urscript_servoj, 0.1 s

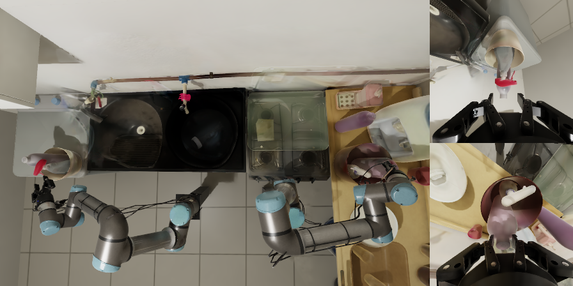R joints 12 -110 113 -122 -80 -19, 272 -725 375, 28 -42 -86, 83 55 0, 50. L joints 168 -62 93 -181 -124 15, 175 1071 333, 69 60 -41, -67 74 -4, 63. Camera 299 3 1531, 8 9 -99, 1 -100 -9
servoj([0.2040, -1.9120, 1.9740, -2.1291, -1.3877, -0.3278]) # right
rq_move(111) # right
servoj([2.9330, -1.0776, 1.6154, -3.1600, -2.1587, 0.2651]) # left
rq_move(71) # left

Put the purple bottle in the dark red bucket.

servoj([0.1981, -1.9278, 1.8861, -2.0247, -1.3848, -0.3334]) # right
rq_move(72) # right
rq_move(70) # left
